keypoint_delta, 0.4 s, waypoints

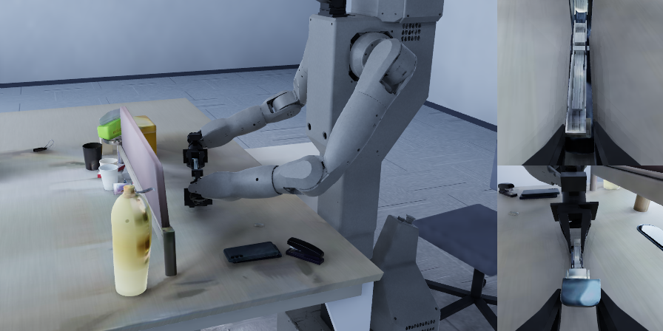R -215 798 2174, 9 19 -98, -100 0 -9, 28. L -195 873 2001, -11 55 83, 99 1 13, 22. Camera 887, 0 34 94, 100 0 0

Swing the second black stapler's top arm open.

R500500501527502503473502498 L500500500523501503475501496
